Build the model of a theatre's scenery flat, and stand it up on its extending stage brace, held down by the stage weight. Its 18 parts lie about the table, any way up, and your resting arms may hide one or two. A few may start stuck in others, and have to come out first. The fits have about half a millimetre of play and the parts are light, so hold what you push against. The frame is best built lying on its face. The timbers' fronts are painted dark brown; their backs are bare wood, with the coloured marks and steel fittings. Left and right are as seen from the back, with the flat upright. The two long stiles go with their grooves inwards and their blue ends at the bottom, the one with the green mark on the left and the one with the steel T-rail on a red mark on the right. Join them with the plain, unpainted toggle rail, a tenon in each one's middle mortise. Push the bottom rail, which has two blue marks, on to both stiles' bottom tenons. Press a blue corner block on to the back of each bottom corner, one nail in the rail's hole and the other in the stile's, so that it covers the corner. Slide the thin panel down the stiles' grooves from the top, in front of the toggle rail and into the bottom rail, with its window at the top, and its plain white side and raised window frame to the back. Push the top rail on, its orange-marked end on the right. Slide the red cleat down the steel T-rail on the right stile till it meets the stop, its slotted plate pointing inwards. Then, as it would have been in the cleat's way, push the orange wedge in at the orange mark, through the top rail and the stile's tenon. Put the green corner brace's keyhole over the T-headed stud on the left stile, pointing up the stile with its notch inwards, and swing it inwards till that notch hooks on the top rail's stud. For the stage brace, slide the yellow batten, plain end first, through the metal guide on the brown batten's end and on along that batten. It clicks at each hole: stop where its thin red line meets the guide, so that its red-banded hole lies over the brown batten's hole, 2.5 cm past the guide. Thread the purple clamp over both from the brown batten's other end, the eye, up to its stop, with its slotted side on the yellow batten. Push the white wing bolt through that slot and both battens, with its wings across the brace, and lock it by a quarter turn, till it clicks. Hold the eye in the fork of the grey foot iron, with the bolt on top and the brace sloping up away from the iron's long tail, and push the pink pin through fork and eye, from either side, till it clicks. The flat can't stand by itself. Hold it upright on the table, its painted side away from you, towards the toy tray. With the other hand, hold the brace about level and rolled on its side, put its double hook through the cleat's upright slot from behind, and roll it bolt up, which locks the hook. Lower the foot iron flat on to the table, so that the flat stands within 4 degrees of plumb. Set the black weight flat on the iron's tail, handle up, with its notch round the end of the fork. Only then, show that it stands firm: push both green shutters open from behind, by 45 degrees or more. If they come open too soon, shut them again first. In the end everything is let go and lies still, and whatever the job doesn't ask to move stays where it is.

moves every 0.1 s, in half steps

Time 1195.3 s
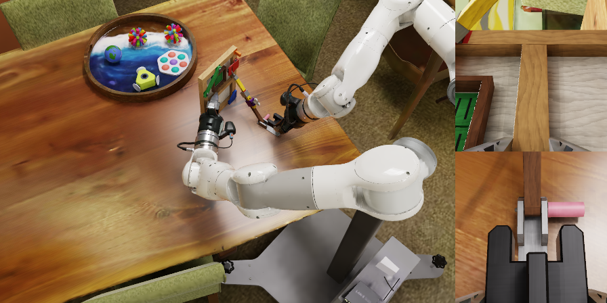C560 R540790447461587532563500578046e616687475 L488775467515496599497600504018e517720353

R493508505
R496508503
R498508502
R498508502
R498508502
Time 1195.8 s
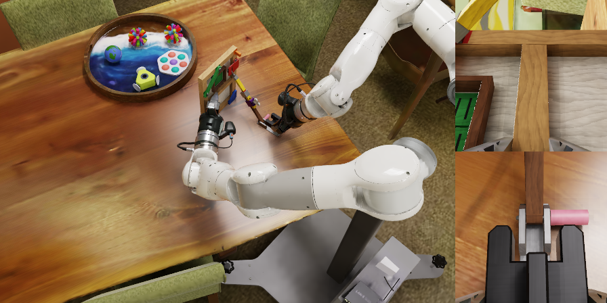C560 R538791448461587532563500577046e616688475 L488775467515496599497600504018e517720353

R498506504
R498506504
R498508504
R500508502
R500508502
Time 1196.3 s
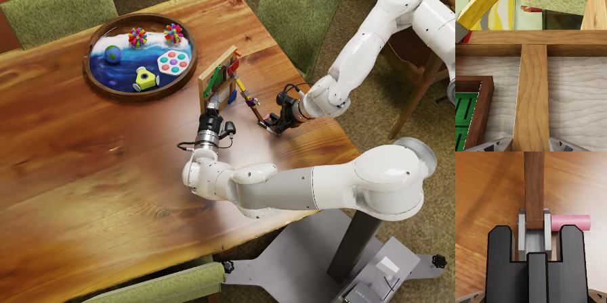C560 R538792449461586532563500577046e615688475 L488775467515496599497600504018e517720353

R498508502500502500490
R498508504
R498508504
R498506504
R500506500
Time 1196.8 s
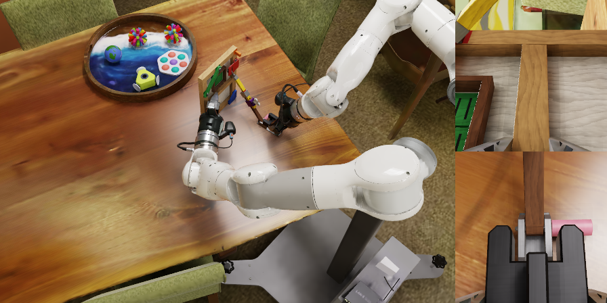C560 R536793449461586532564500577046e615689474 L488775467515496599497600504018e517720353

R500506500
R500508502
R500506502
R502506502
R502508500
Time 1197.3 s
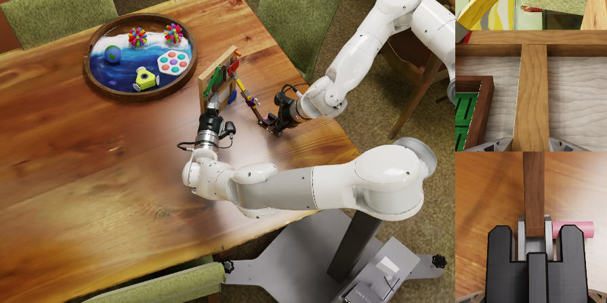C560 R536793450461586532564500577046e614689474 L488775467515496599497600504018e517720353

R502508500
R502508500
R500508500
R502508500
R502508500
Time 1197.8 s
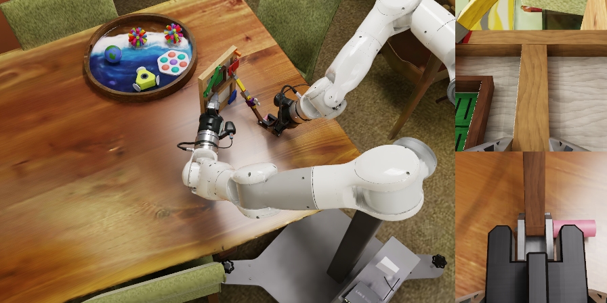C560 R536795450461586532564500577046e614690474 L488775467515496599497600504018e517720353

R502508500
R502508500
R502506500
R502504500
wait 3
R500504500
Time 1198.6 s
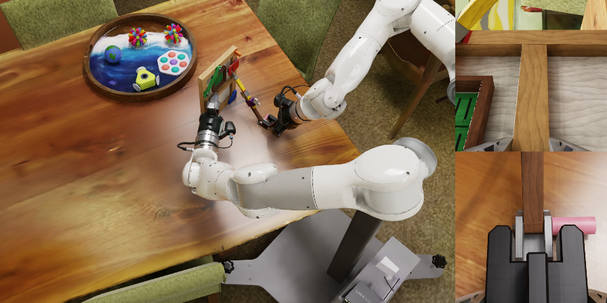C560 R536796450461586532564500577046e614691474 L488775467515496599497600504018e517720353

R500506498
R500506498
R500504500500498498490
R500504500
R500504500
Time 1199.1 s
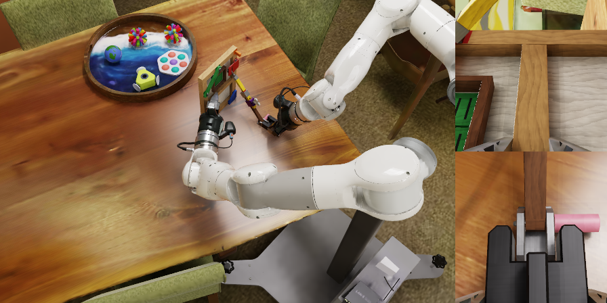C560 R536797450462587532563499577046e614691474 L488775467515496599497600504018e517720353

R502504500
R502504500
R500504500
R500504500
R500506500
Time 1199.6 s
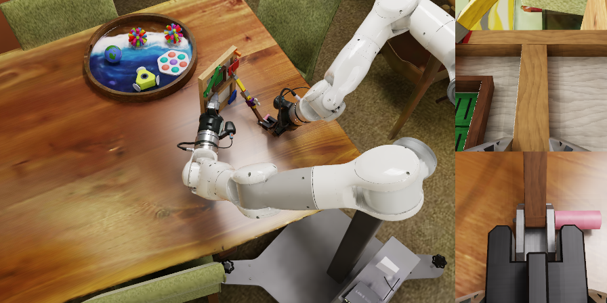C560 R536798450462587532563499577046e613692474 L488775467515496599497600504018e517720353

R500506500
R500504502
R500504502
R500506500
R500506500
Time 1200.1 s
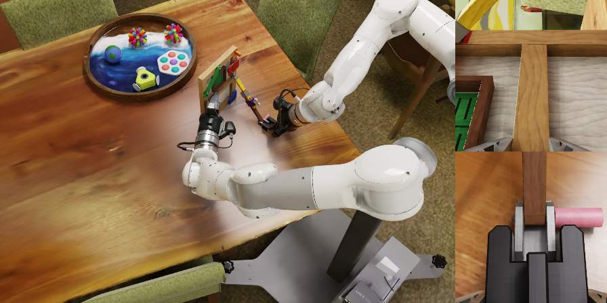C560 R536799450462587532563499577046e613692473 L488775467515496599497600504018e517720353

R500504500
R500504500
R500504500
R500504500
R500506500
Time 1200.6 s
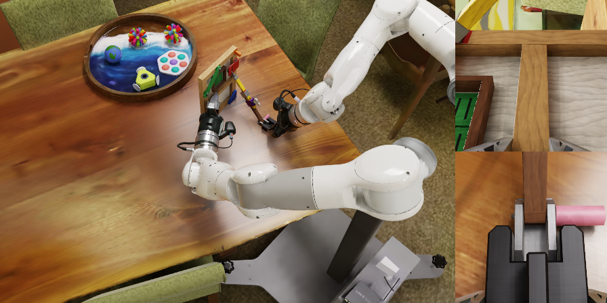C560 R536800450462587532563499577046e613693473 L488775467515496599497600504018e517720353

R500506500
R500504500
R500504500
R500504500
R500504500
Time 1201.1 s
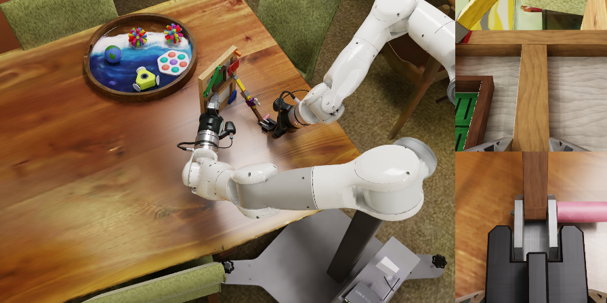C560 R536801450462587532563499577046e613693473 L488775467515496599497600504018e517720353

hold
hold
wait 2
R500502500500500500514
R500502500500500500512
R502500500500500500510
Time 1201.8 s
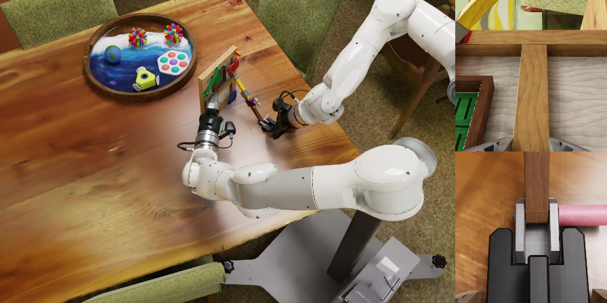C560 R536801450462587532563499577057e613694473 L488775467515496599497600504018e517720353

hold
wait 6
L500500500500500500514
L500500500500500500506
hold
hold
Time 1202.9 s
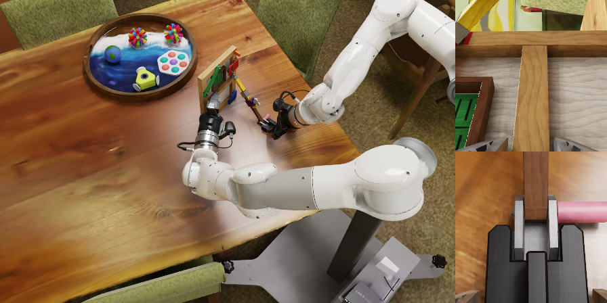C560 R536801450462587532563499578057e613693473 L488775467515496599497600504024e517720353

hold
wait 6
R502490496 L502500498
R507478495 L507500495
R505472493 L507500493
R505470491 L507498495
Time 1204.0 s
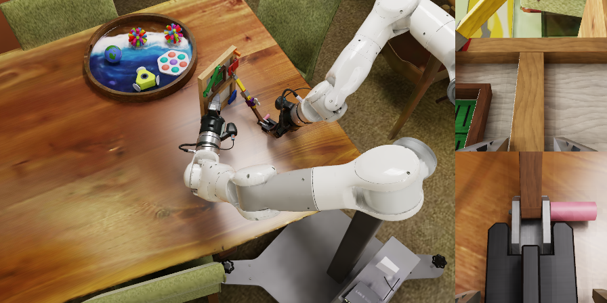C560 R538797449462587532563499577057e614691474 L490775466515496599498600504024e516720351

R505472491 L506496497
R504472498 L507496495
R503472506 L507496495
R505472511 L504496497
R505474511 L504498497
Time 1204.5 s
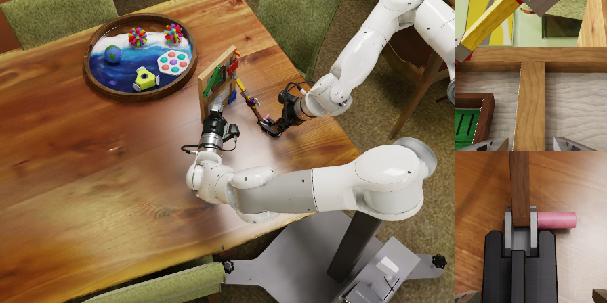C560 R540791450462587532563499577057e617687476 L491775465515496599498600504024e515719349

R507474511 L504498497
R505472511 L504496497
R503478508 L504496497
R503484512 L509496493
R506486517 L516496488500498500500
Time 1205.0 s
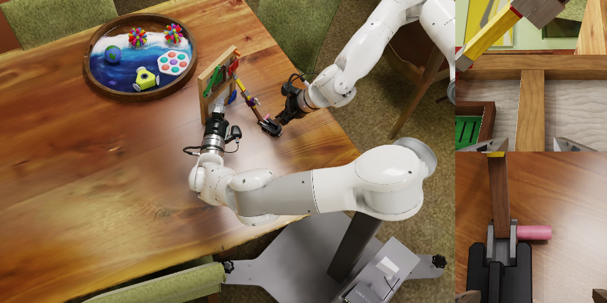C560 R542785454462587532563499577057e622684478 L493775463514497599498600504024e515717346

R506488519 L516486488498482500500
R506492519 L511476491496470498500
R508496521 L514464498499468494477
R507498523 L512462501501466494477
R507498523 L510464501501466494489
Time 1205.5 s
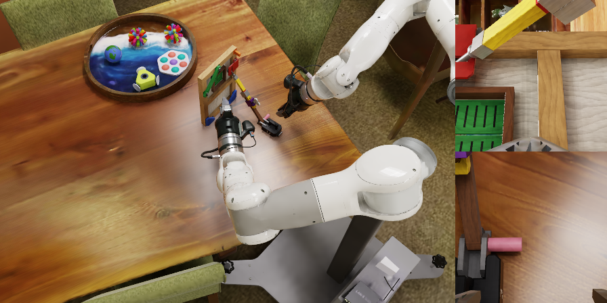C560 R544784459462587532564499577057e627682480 L494771461489500599498600500000e512712335

R507500523 L512466501498468496500
R505500523 L510470499498466496500
R505500523 L510470499499466494500
R505498523 L512472499499468494500
R507498525 L512468501498468496500
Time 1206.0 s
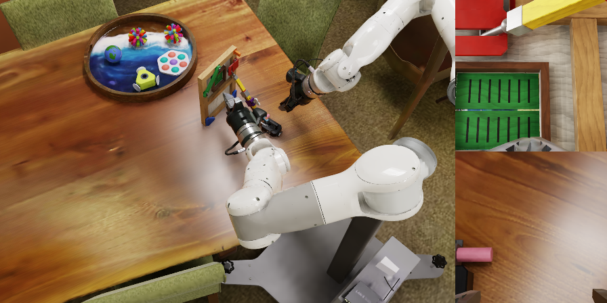C560 R546784466462587532563499577057e633681481 L495764459455504589501600496000e513713333

R507500525 L512468501498466496500
R507500525 L512466503498466496500
R507500525 L511478505500482496500
R505498525 L507488507
R502498516 L496496500
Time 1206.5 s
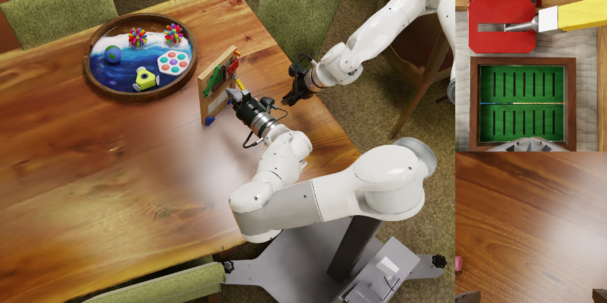C560 R548784471462587532563499577057e637681482 L496760460440506580504600495000e514717338

R500498514 L498496500
R502500516 L498496500
R504500519 L498496500
R502496516
R500492514 Le495492507
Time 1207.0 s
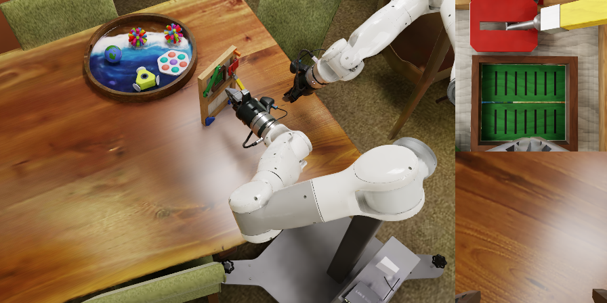C560 R550784475462587532563499577057e640680483 L496760459439506579504600496000e514717338

R500490514 Le495490509
R501492512
R501494510
R501494508
R501494508
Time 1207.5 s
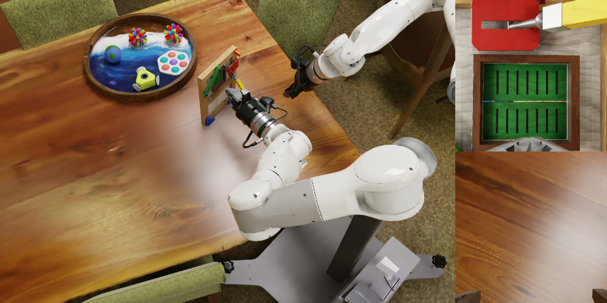C560 R550782478462587532564499577057e643679483 L496760460439506579504600496000e514716339

R499494506
R499496506
R500496504
R502496504
R500496504
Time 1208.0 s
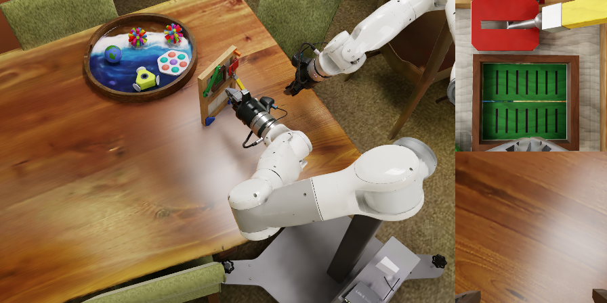C560 R551781479462587532564499577057e644679483 L496760460439506579504600496000e514716339

R500498502
R500498504 Le497490510
R500496504 Le495490509
R500496504
R500496504
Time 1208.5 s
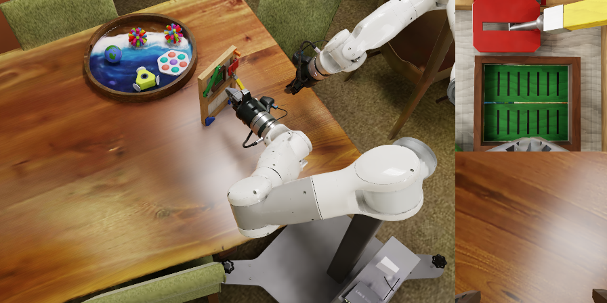C560 R551780480462587532563499577057e645679483 L496759460440506580504600496000e513715340

R500496502
R500498502
R500498502
R500498502
R498496504
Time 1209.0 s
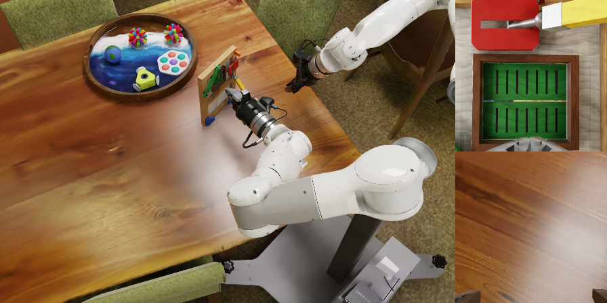C560 R552779481462587532563499577057e646678483 L496760460439506579504600496000e513715340

Le497490510
Le497490510
hold
hold
hold
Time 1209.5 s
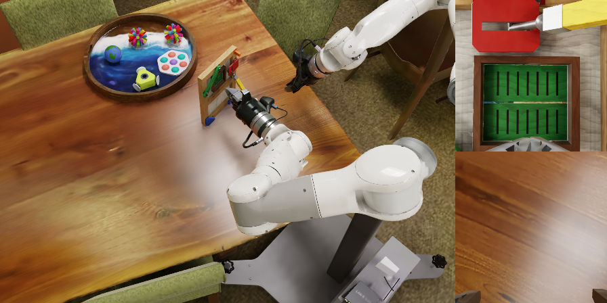C560 R551779481462587532563499577057e646678483 L496760460440506579504600496000e513714341

hold
hold
hold
hold
hold
L497500512502498500500
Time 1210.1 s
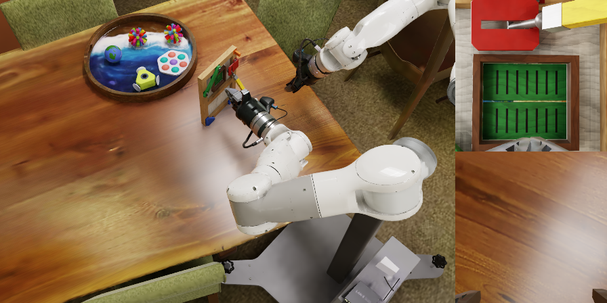C560 R551779481462587532563499577057e646678483 L496760460439506579504600496000e513714342

L491502521502496502500
L489502525502494502500
L487502525500494502500
L489500525502494502500
L487500525502494502500
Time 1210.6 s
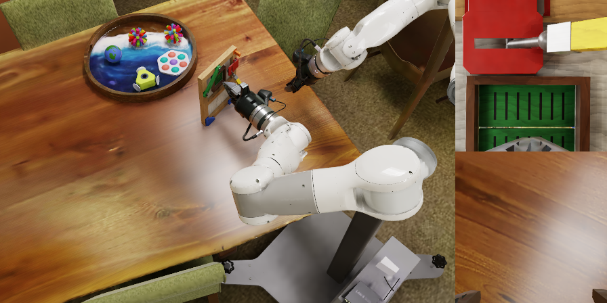C560 R551779481462587532563499577057e646678483 L494760466437504577503600497000e514716348

L487502525502494502500e506502537
L487502525502494502500e505498539
L489500523
L488502519500496502500
L484500512
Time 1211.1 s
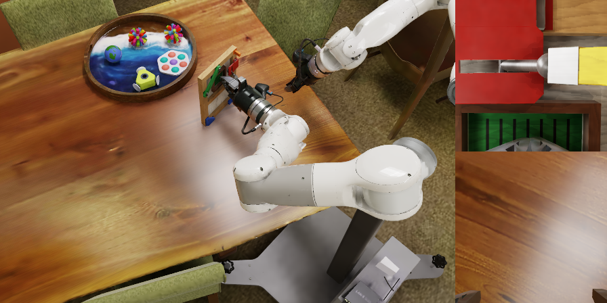C560 R551779481462587532563499577057e646678483 L492760472433502575501600499000e516717356

L487500510
L485500508
L487500508e496484516
L489500509e498482518
L493500509
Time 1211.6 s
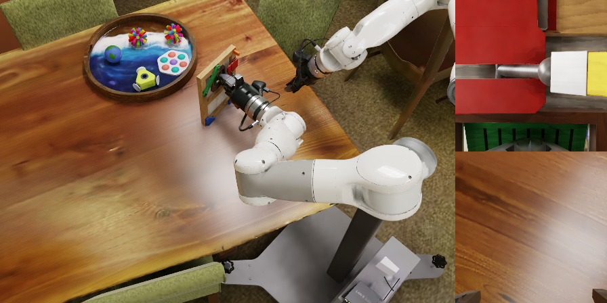C560 R551779481462587532563499577057e646678483 L489760475433502574501600499000e516715359

L495500509
L495500509
L495500511
L497500512
L498500496e499488510
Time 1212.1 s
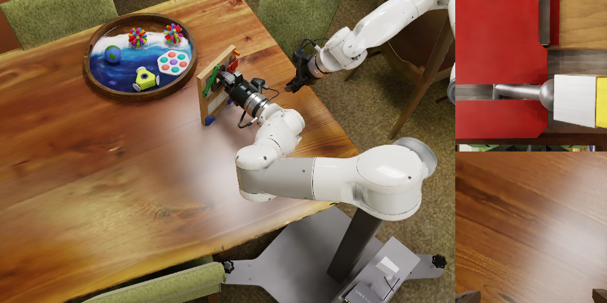C560 R551779481462587532563499577057e646678483 L489760477433502574501600499000e516715361

L502500482500498500500e496486502
L504502484
L504504484498496500500
L504502482
L506502483500496500500
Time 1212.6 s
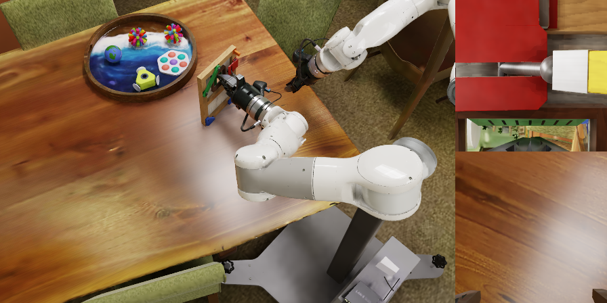C560 R551779481462587532563499577057e646678483 L490760473431502573501600498000e516714361

L502502484e499494506
L501502488500496500500e499490510
L500500498
L498502502
L492500501
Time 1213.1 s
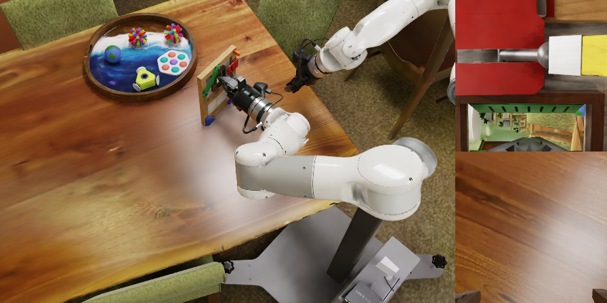C560 R551779481462587532563499577057e646678483 L490760471430501571501600499000e516713362

L492500503500498500500
L492502503e500488516
L492502503e500486518
L490498503500498502500
L490500501
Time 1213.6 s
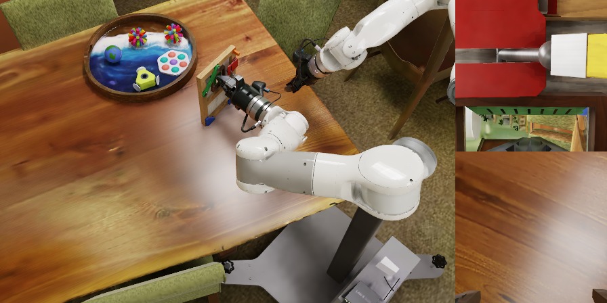C560 R551779481462587532563499577057e646678483 L489760472429501571501600499000e516711364

L490500501
L490500499498496500500
L490500499
L490500501e502488514
L488500501500496500500e502486516
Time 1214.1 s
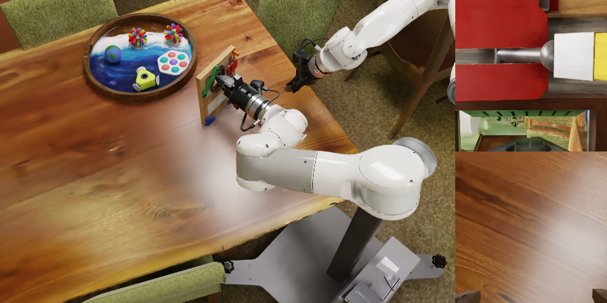C560 R551779481462587532563499577057e646678483 L487760473428502569501600498000e516710366

L488500499
L488500497
L488500497500496500500
L486500496
L488502497
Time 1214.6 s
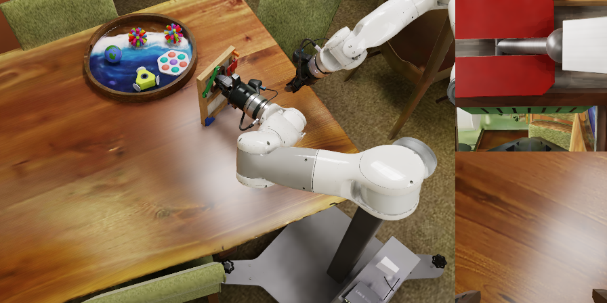C560 R551779481462587532563499577057e646678483 L486759473427502568501600499000e516709367

L490502497e501490510
L488502497500496500500e501488512
L492498499
hold
hold
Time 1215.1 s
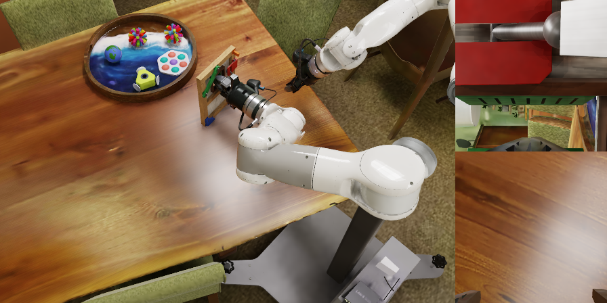C560 R551779481462587532563499577057e646678483 L484760472426502567501600499000e516707368

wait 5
L510502497500504500500
L523502497500506500500
L527500493500508500500
L527500489500508500500
L522502483498506500500
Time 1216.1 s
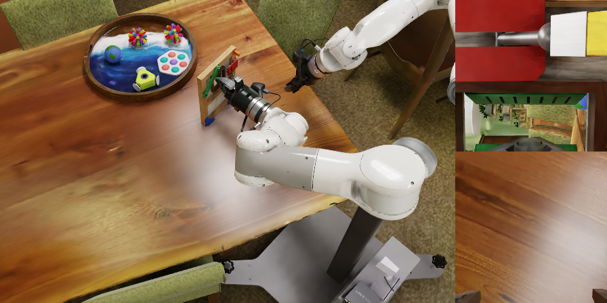C560 R551779481462587532563499577057e646678483 L489760470429502570501600498000e515707366

L522500483498508500500
L520498482500508500500
L519500480500508500500
L519502478500508500540
L515500478500506500540
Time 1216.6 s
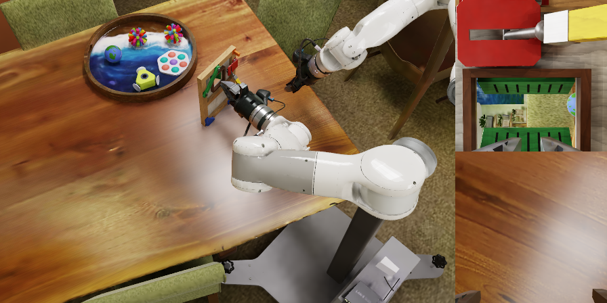C560 R551779481462587532563499577057e646678483 L493760465433502575500600498020e513705361

L512500487500504500540
L509498489500504500540
L510498485500506500538
L510500485500506498524
L507502489500504498509
